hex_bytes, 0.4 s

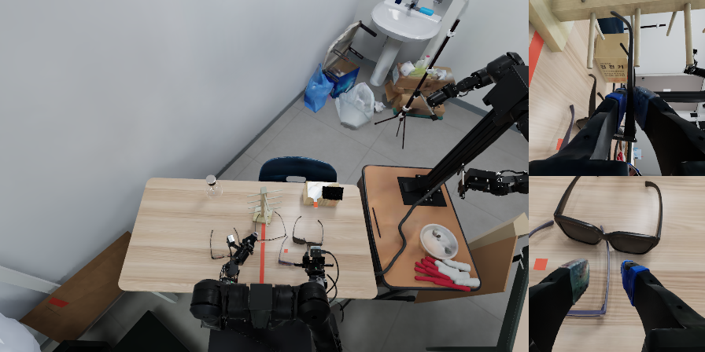R 245 1251 367, 4 60 80, 100 -3 -2, 25. L -7 1230 445, 53 11 84, 16 -99 3, 4. Camera 1362, 2 85 53, 100 -3 0

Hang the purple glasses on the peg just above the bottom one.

73C8248847E27AB86BBCC7F6799816800800800FFF
